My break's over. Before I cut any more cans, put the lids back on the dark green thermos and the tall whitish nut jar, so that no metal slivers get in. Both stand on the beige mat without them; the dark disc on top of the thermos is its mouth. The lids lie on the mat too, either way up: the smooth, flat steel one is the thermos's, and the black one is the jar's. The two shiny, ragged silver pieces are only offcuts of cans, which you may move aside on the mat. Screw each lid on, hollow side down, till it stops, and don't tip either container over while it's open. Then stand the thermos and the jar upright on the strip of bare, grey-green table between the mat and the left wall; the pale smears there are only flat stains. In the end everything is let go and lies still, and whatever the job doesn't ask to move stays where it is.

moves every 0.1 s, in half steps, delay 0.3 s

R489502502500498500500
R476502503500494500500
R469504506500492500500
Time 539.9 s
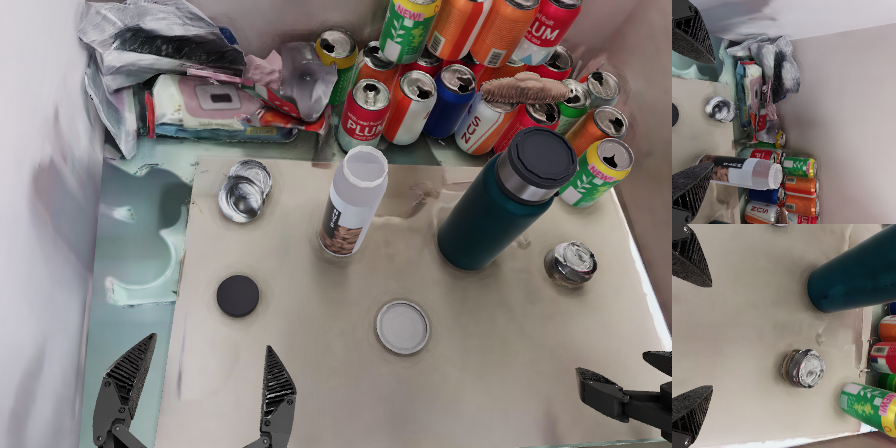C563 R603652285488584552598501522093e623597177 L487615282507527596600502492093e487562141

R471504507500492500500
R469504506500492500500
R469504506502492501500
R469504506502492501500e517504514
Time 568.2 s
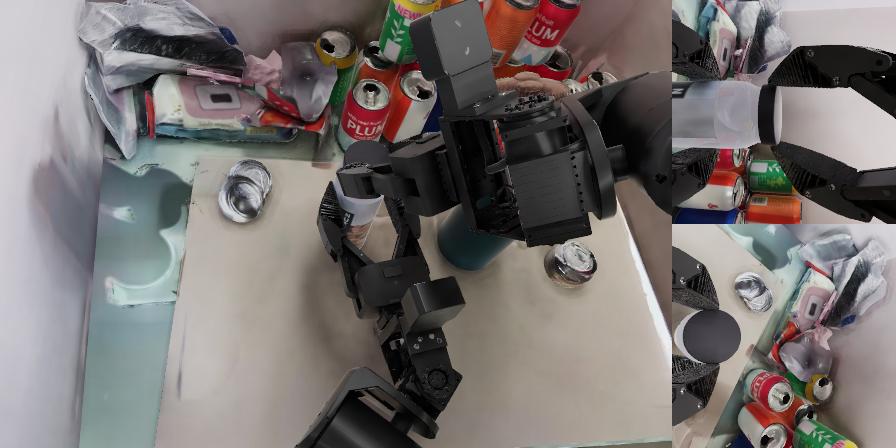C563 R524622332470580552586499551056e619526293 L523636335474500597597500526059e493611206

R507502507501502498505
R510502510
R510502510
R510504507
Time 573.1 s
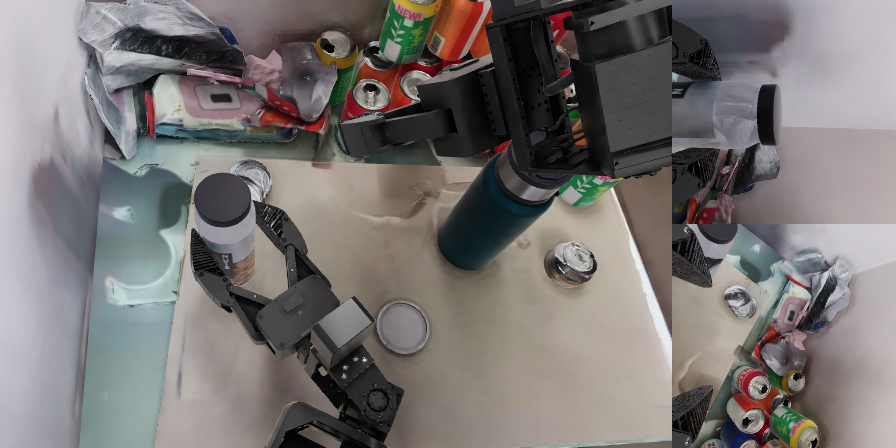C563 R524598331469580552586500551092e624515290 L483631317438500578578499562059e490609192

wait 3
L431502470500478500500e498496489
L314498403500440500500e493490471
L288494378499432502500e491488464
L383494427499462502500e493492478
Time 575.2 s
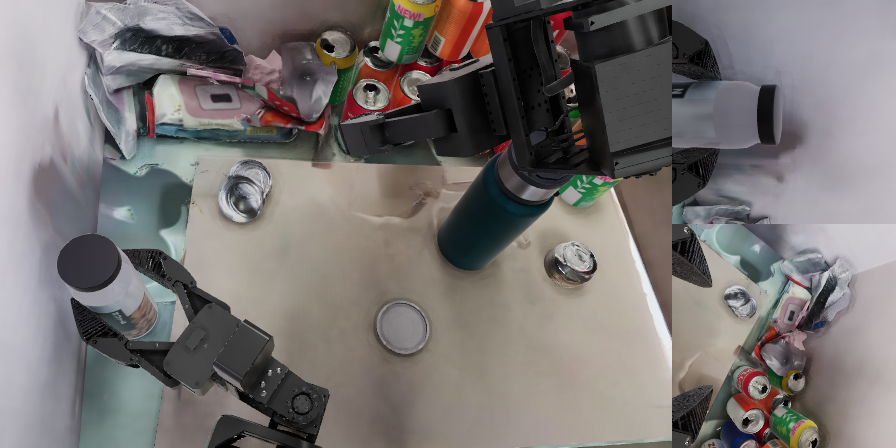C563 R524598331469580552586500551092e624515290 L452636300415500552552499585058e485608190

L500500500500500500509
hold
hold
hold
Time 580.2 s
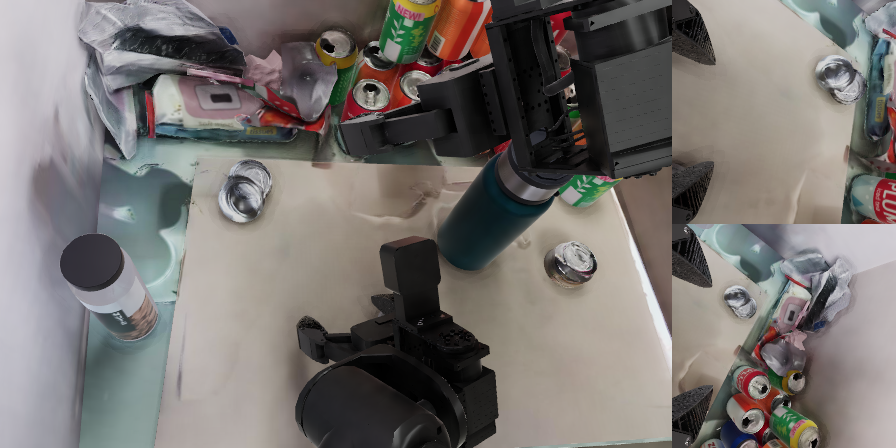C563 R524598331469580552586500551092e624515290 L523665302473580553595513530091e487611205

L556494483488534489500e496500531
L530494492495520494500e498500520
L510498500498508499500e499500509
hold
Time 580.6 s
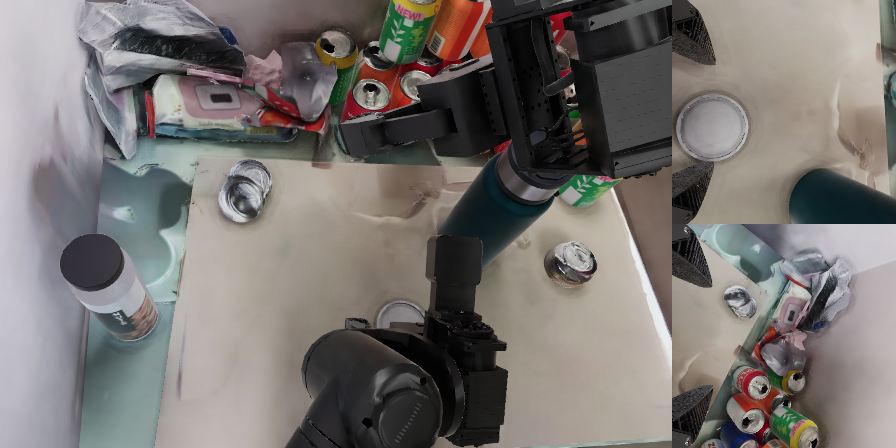C563 R524598331469580552586500551092e624515290 L542667297501589545600502495091e486611212

hold
hold
hold
L501516506500500500494
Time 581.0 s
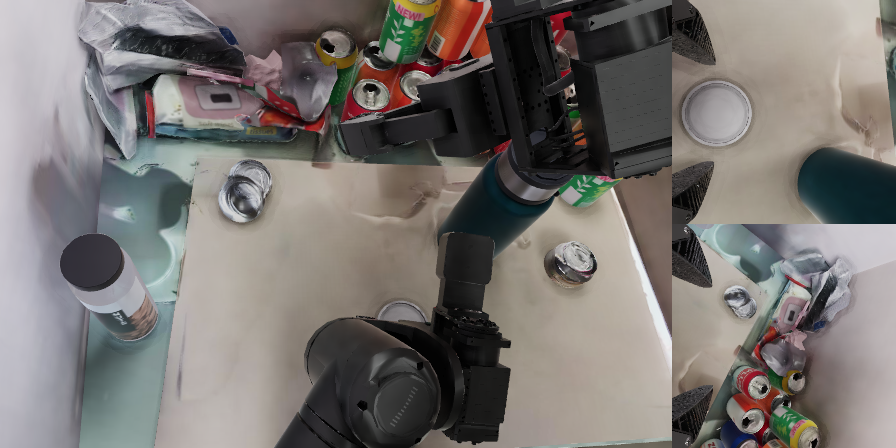C563 R524598331469580552586500551092e624515290 L544666297505590543599500489091e486611214

L502532511500500500494
L498526506500500500495
L497510501e483498510
Le484498509
L497502501500500500460
L500500500500500500460
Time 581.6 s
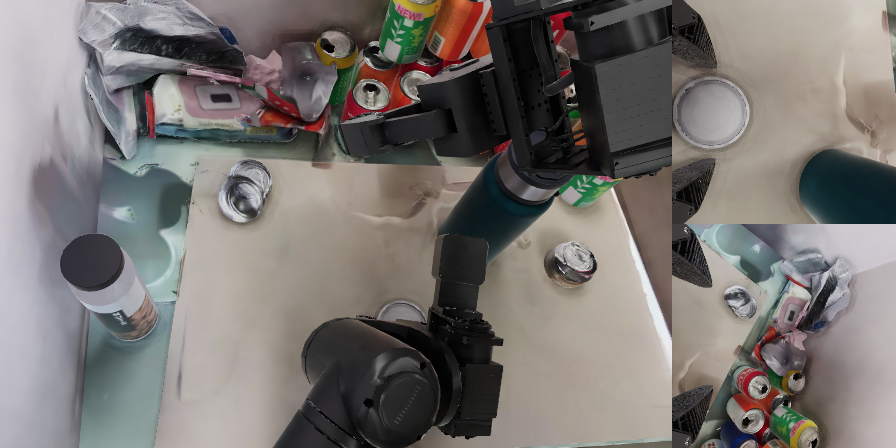C563 R524598331469580552586500551092e624515290 L545670298505590543599500489087e485611215

L499500502500500500460
L499502502500500500460
L500500500500500500460
L498500499500500500460
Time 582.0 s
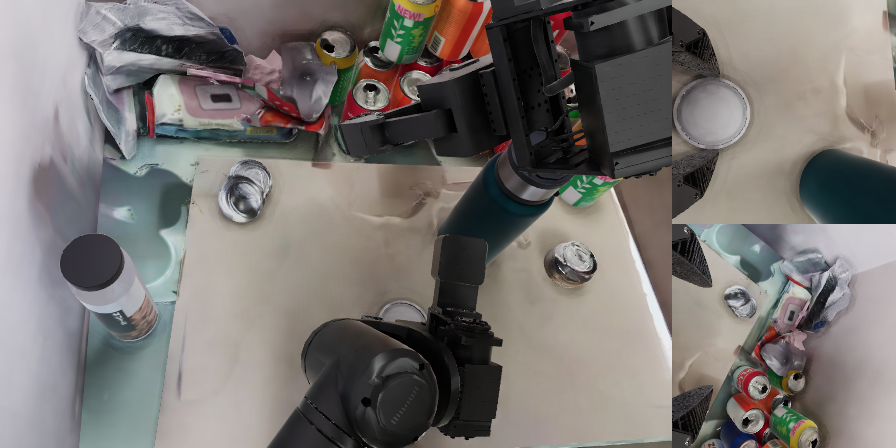C563 R524598331469580552586500551092e624515290 L545670298505590543599500489071e484611216

L498466499
L500430500
L503444507
L502480508e497500508
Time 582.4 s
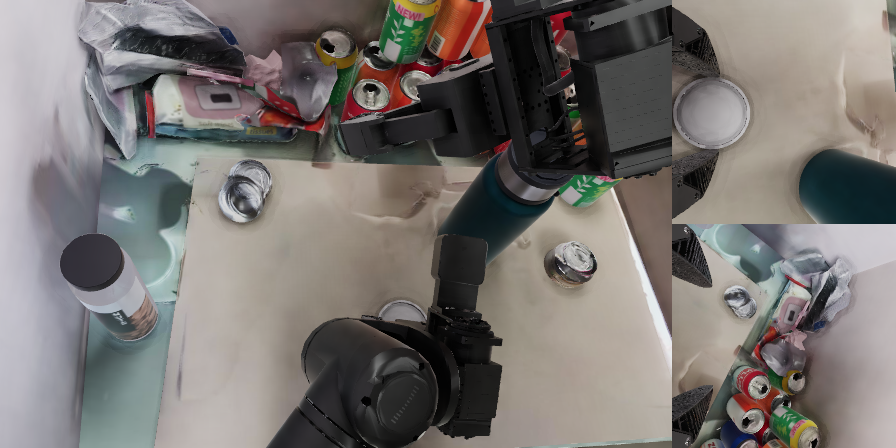C563 R524598331469580552586500551092e624515290 L545670297505590543599500489071e484611217

Le491498506
hold
hold
hold
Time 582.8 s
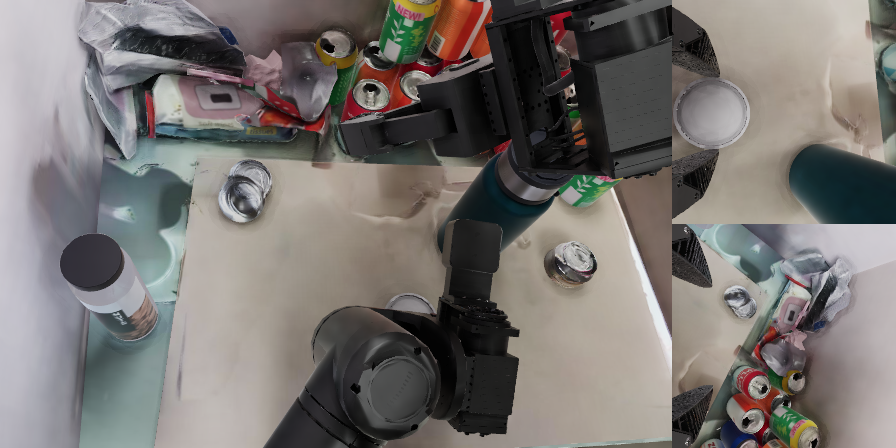C563 R524598331469580552586500551092e624515290 L545662298505590543599500489071e485611217

R498500499e500500500
R494502498496498502500e500500500
R489506498495496504500e500500500
R484508499494492505500e497500501
R482512495493490507500e497500501
R479512495492488509500e497500501
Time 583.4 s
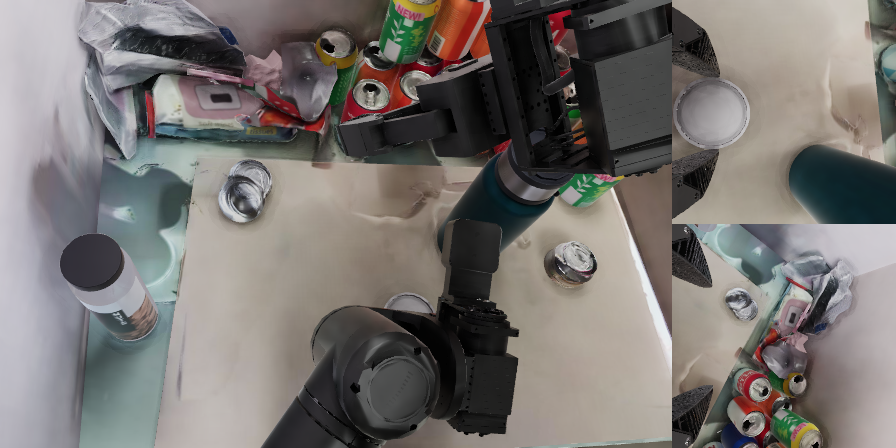C563 R523598331468580551585501552092e624515290 L545662298505590543599500489071e485611218

R478514492489486509500e497500501
R477514491489486509500e497500501
R477514487486484510500e497500501
R476514481484482513500e497500501
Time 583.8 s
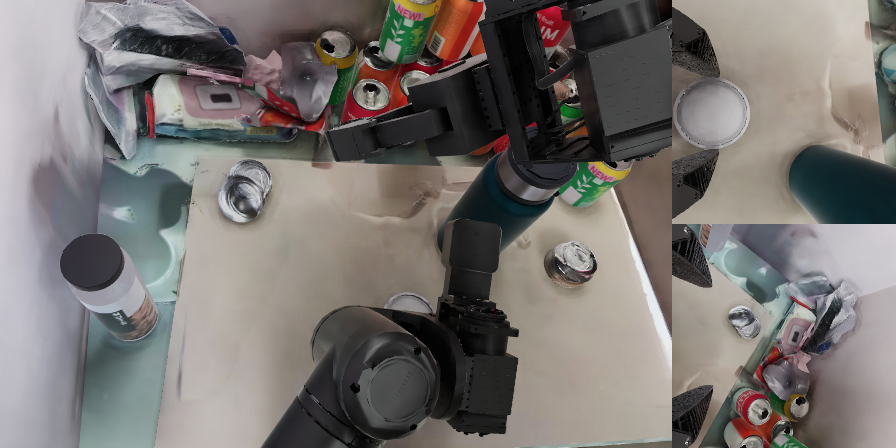C563 R519600329459581542580510559092e624515290 L545662298505590543599500489071e485611218

R480510484483482515500e499500502
R483508479480482515500e497500501
R486502478478482514500e497500501
R489498473477482516500e497500501
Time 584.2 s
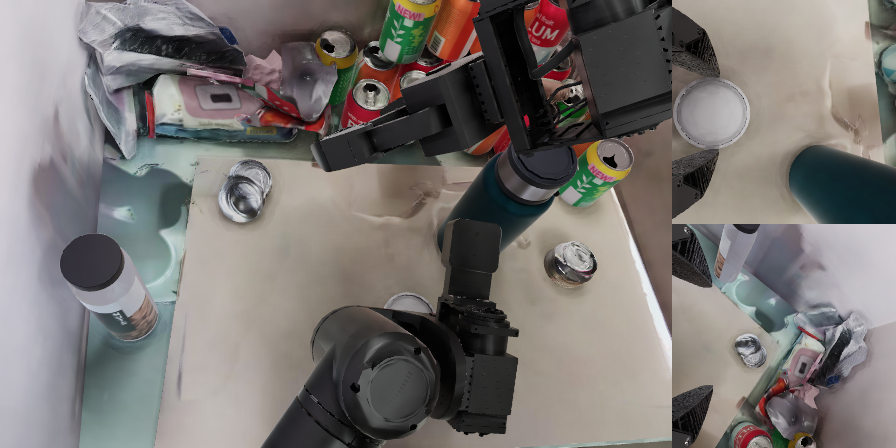C563 R513602325447580527571524566092e624515290 L545662298505590543599500489071e485611218

R492492473476482517500e497500501
R499490470474482516500e497500501
R501482474475484519500e497500501
R507474473472484520500e497500501
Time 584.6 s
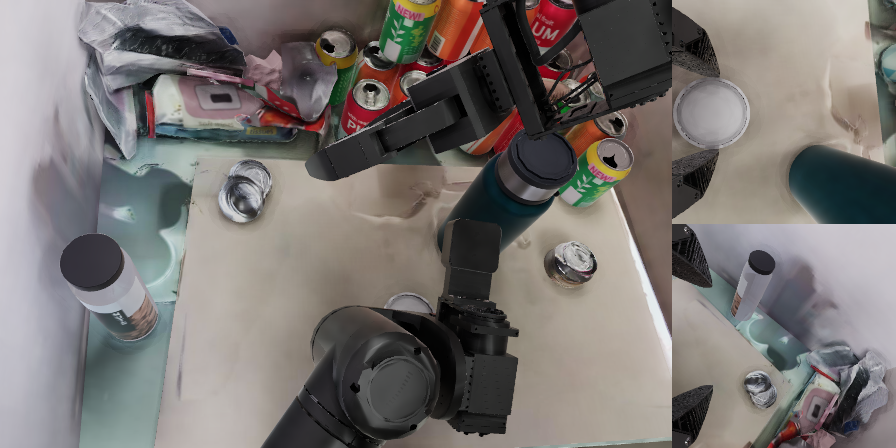C563 R510602319435576505557544570092e624516290 L545662298505590543599500489071e485611218

R514470473472486520500e497500501
R513462477472488520500e497500501
R518456478472488520500e497502501
R520448485472490520500e497502501
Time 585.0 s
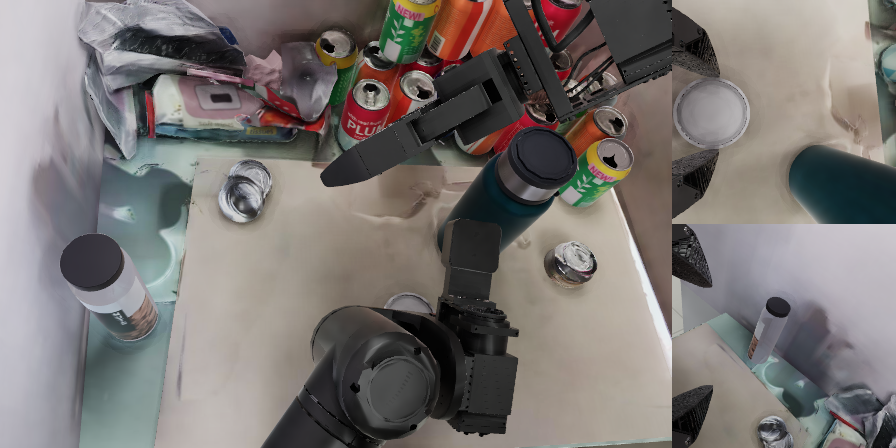C563 R510597311425564481540565565092e623516290 L545662298505590543599500489071e485611218

R524446487472492520500e497500501
R525442493472492520500e497500501
R527438497472494520500e496500502
R527436504474496521500e497500501
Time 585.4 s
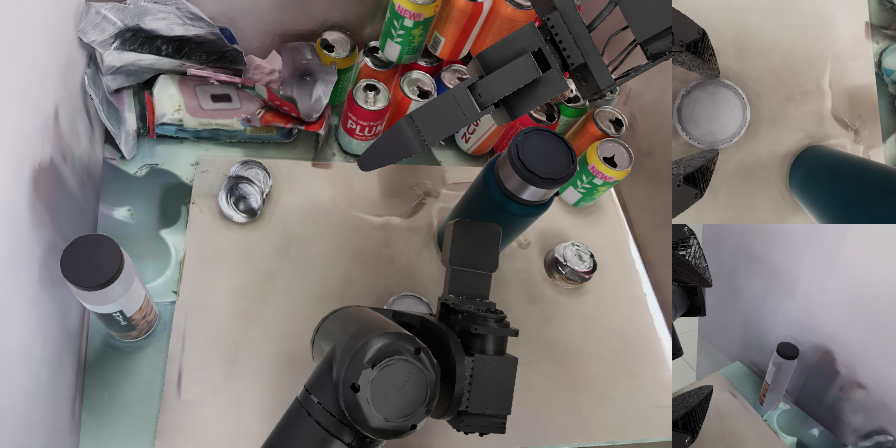C563 R514586306419546463523583552092e623516290 L545662298505590543599500489071e485611218

R528438505475498519500e499500502
R526440508478498519500e499500502
R526440511479498517500e497500501
R525446513483500515500e497500501
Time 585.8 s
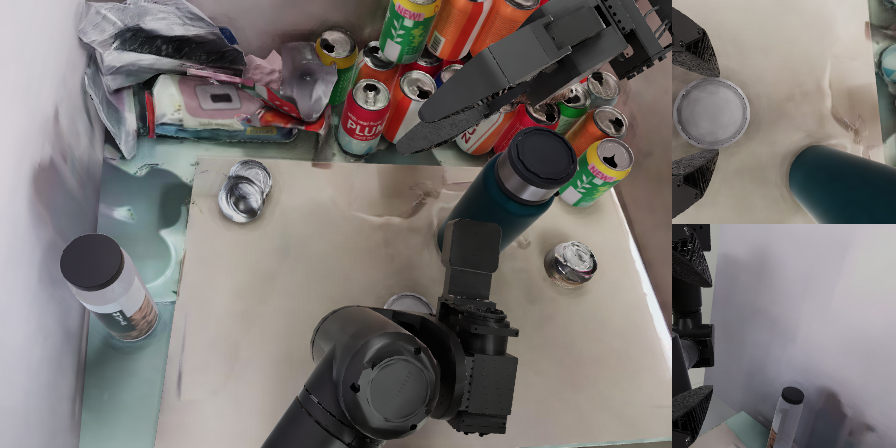C563 R519572305416524452507594534092e623516290 L545662298505590543599500489071e485611218

R523450513484500513500e500500500
R523454513484500513500e499502502
R519462515488500511500e497502501
R515474510490500508500e497500501
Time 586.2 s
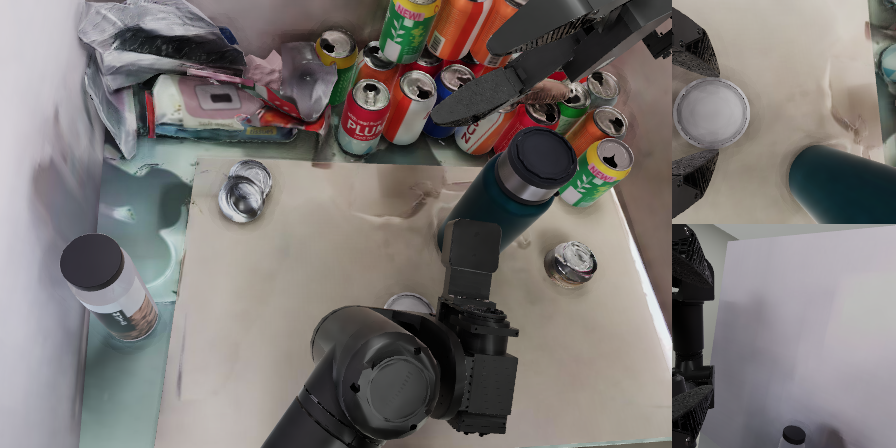C563 R524560306415506448495598520092e623516290 L545662298505590543599500489071e485611218

R510482507494502505500e500500500
R505490503e500500500
R503494502e500500500
hold
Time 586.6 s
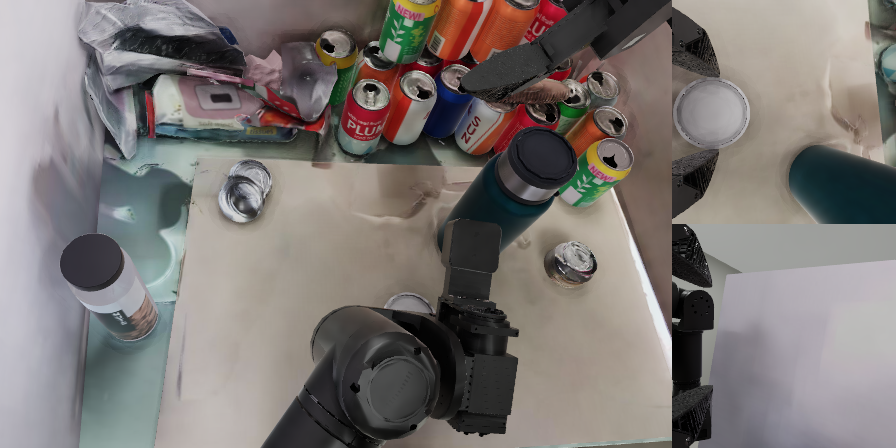C563 R528552309415495448487599511092e623516290 L545662298505590543599500489071e485611218

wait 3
L501498498499498497490e499500497
L507496497501496491490e499500484
L512492496502490482490e496502468
L514484497505484475490e494500452
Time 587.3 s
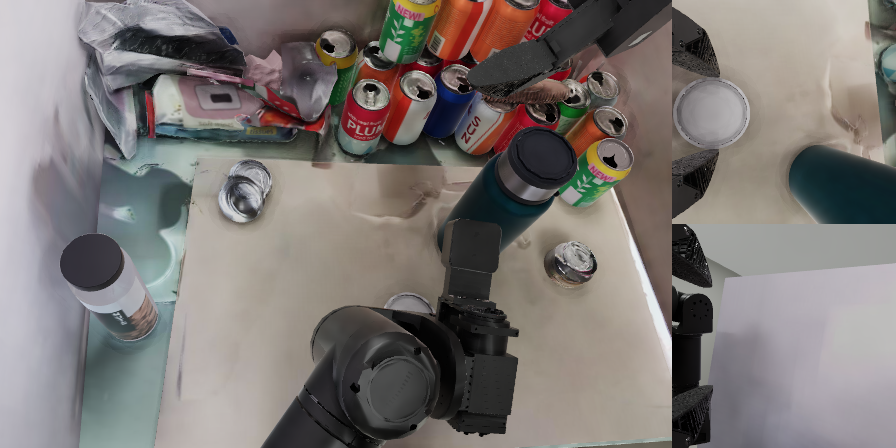C563 R529551309414494449487599510092e623515290 L545662298505590543599500489071e485611217

L512474501508482467490e490498437
L508462506513480463490e488494426
L494446515520476460490e486490418
L484428520526474459490e485484409
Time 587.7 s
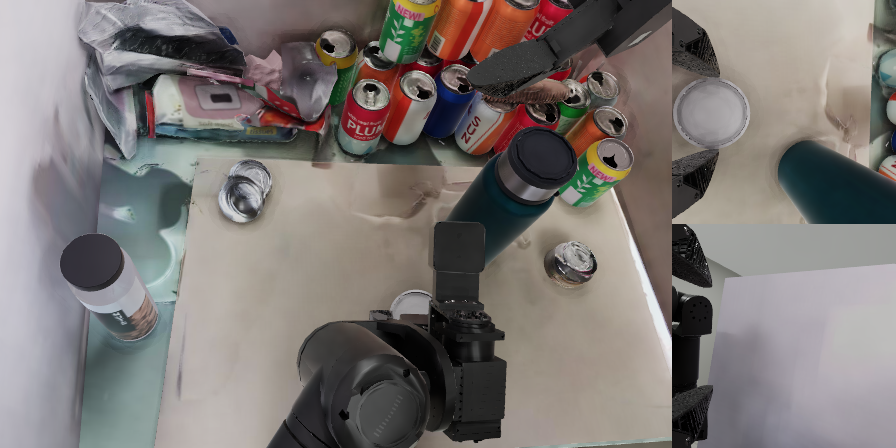C563 R529551309414494449487599511092e623515290 L548659298515587547599485497071e484610211

L466412525531476463490e486478408
L454394524535478466490e486472408
L440376524539480471490e485466409
L435364516543484476490e484460414
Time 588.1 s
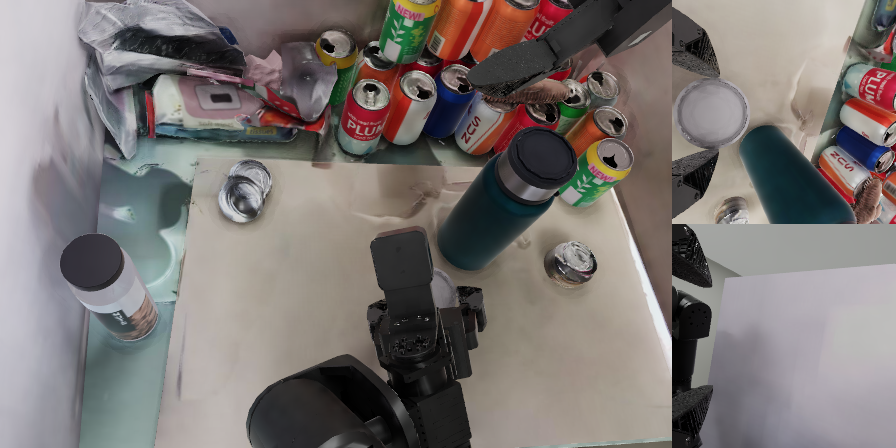C563 R529551309414494449487599511092e623515290 L547646303529572564590457507071e481608195

L433356509546488483490e485456419
L439356497545492487460e486454425
L445360489542496492460e487454435
L456374482537498496464e487456445
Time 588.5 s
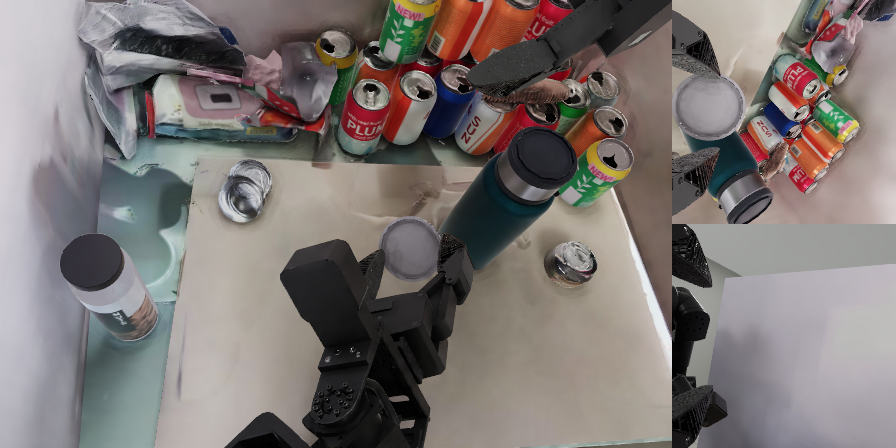C563 R529551309414494449487599511092e623515290 L535620309531542585579439502060e478602178

L500500500500500500473
L500500500500500500488
L496480499507500500500
L492474497507500500500
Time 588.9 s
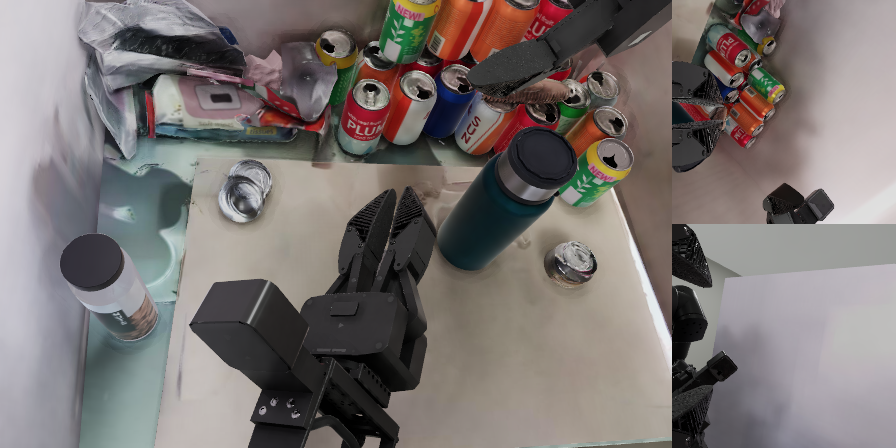C563 R529551309414494449487599511092e623515290 L526596307531518593576436488006e476594167

hold
hold
hold
hold
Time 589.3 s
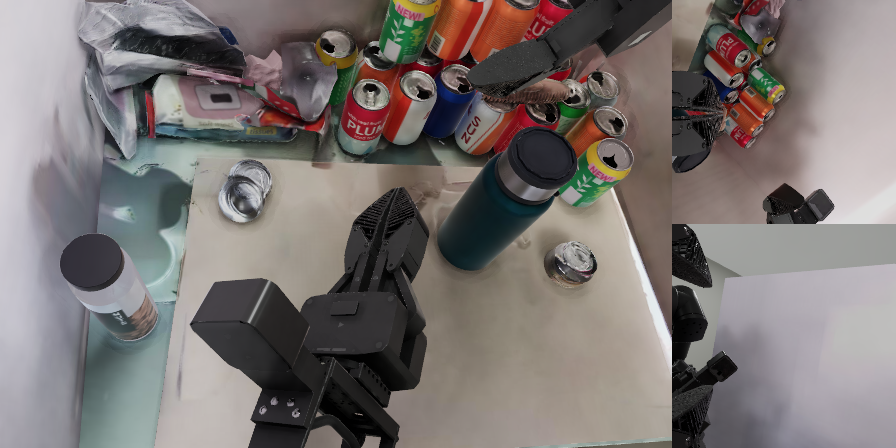C563 R529551309414494449487599511092e623515290 L526595308531517594576436487000e476594167

L500500500500500500540
L500500500500500500540
L500500500500500500540
L500500500500500500540
L500500500500500500540
L500500500500500500540
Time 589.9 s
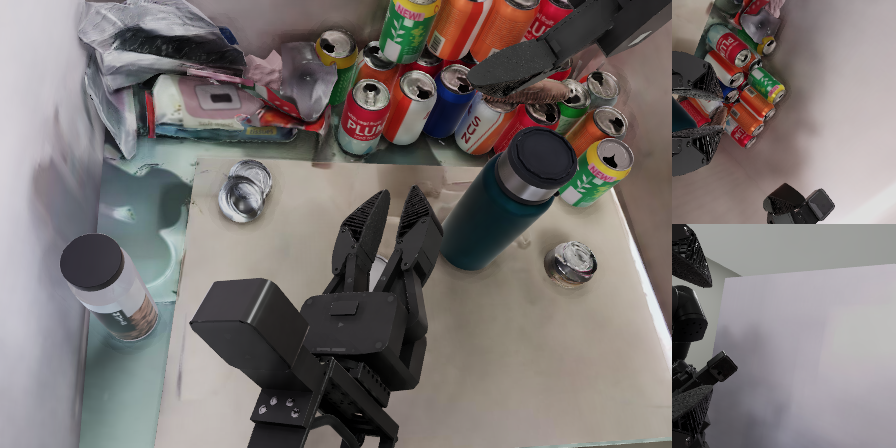C563 R529551309414494449487599511092e623515290 L526595308531517594576436486030e476594167

L500498500500500500532
L500498500500500500519
L500498500500500500509
hold
